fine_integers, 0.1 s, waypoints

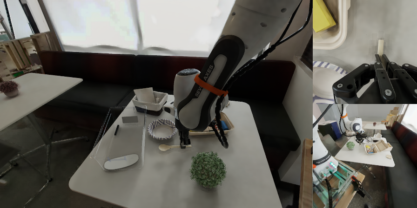R 513 34 38, 1 1 -100, -68 73 0, 10. Camera 281 454 580, 55 -62 -56, -78 -63 -6
51254,3435,3802,-11528,29136,93,962

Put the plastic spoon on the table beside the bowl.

51606,3862,2429,-11033,29452,-43,0
